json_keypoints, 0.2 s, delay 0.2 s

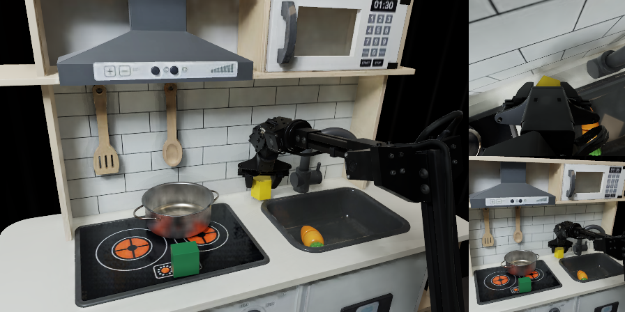R 460 -63 41, 49 -23 -84, -42 -91 0, 38. Camera -91 295 356, 82 -44 -37, -46 -89 4
{"arm": {"points": [401.5, -36.0, 142.3, 472.1, -37.1, 41.1, 447.9, -89.8, 41.4]}}

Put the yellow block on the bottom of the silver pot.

{"arm": {"points": [354.1, 42.2, 205.0, 430.9, 18.9, 115.2, 420.9, 1.7, 113.4]}}
